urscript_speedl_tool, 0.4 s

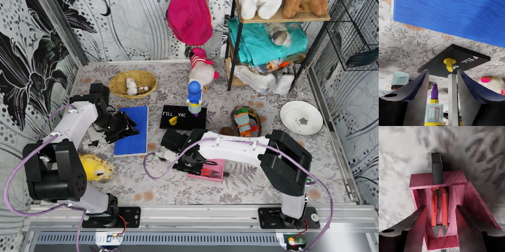R -2 818 291, -15 98 11, 22 -8 97, 35. L -239 750 424, 25 96 11, -44 1 90, 34. Camera 852, -3 86 50, 100 3 0

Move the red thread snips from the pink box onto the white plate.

speedl(in_tool([-0.002, -0.003, 0.025, 0.00, 0.00, 0.00]), a=5) # right
rq_move(158) # right
speedl(in_tool([0.000, 0.000, 0.000, 0.00, 0.00, 0.00]), a=5) # left
rq_move(159) # left
